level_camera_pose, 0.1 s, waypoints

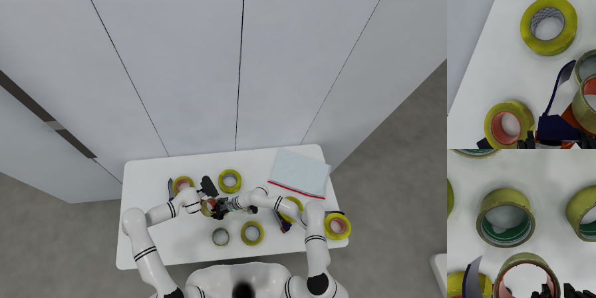R -70 1259 274, -62 78 -6, 0 -8 -100, 17. L -157 1216 348, -9 94 34, 51 33 -79, 51. Camera 1397, -1 90 45, 100 2 0
R482815318438578494500492400017 L461804337491594534551533421051

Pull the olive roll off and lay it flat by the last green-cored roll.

R482815318438578492501491400000 L461804337490593535552534422011
